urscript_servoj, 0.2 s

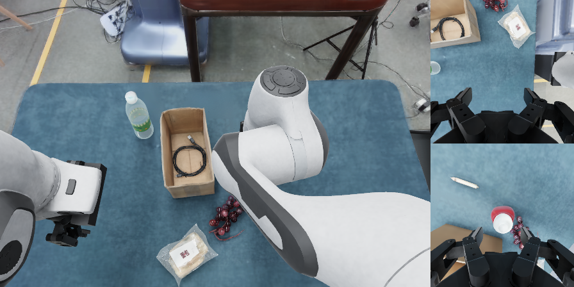R joints 6 2 10 -131 -1 133 33, 499 -106 202, 0 0 -100, -88 -48 0, 62. L joints -1 -41 0 -153 -1 113 44, 332 242 315, 1 -1 -100, -100 0 -1, 85. Camera 250 -13 864, 39 1 -92, 4 -100 0
servoj([0.1029, 0.0410, 0.1779, -2.2839, -0.0090, 2.3196, 0.5735]) # right
rq_move(69) # right
servoj([-0.0168, -0.7149, -0.0029, -2.6762, -0.0182, 1.9691, 0.7757]) # left
rq_move(0) # left

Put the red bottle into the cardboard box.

servoj([0.1024, 0.0711, 0.1747, -2.3002, -0.0165, 2.3654, 0.6002]) # right
rq_move(68) # right
